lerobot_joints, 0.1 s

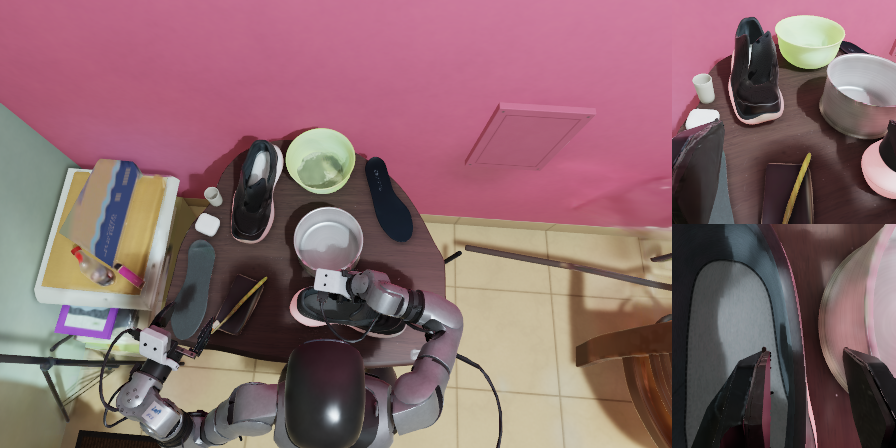R joints -62 -34 44 -27 35 79 28, 254 8 102, 16 50 -85, 98 -14 10, 34. L joints 13 45 95 -44 -39 82 -76, 164 284 272, 89 -36 -26, -36 -93 6, 80. Camera 51 -5 1140, 33 0 -94, 0 -100 0
{"right_j1.pos": -61.6, "right_j2.pos": -34.2, "right_j3.pos": 44.1, "right_j4.pos": -27.0, "right_j5.pos": 35.4, "right_j6.pos": 79.3, "right_j7.pos": 27.8, "right_grip.pos": 42, "left_j1.pos": 13.5, "left_j2.pos": 45.3, "left_j3.pos": 95.1, "left_j4.pos": -43.5, "left_j5.pos": -38.7, "left_j6.pos": 81.7, "left_j7.pos": -76.4, "left_grip.pos": 100}

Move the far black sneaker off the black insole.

{"right_j1.pos": -61.4, "right_j2.pos": -32.6, "right_j3.pos": 45.4, "right_j4.pos": -25.8, "right_j5.pos": 35.0, "right_j6.pos": 78.4, "right_j7.pos": 27.7, "right_grip.pos": 41, "left_j1.pos": 13.5, "left_j2.pos": 45.3, "left_j3.pos": 95.1, "left_j4.pos": -43.5, "left_j5.pos": -38.7, "left_j6.pos": 81.7, "left_j7.pos": -76.4, "left_grip.pos": 100}
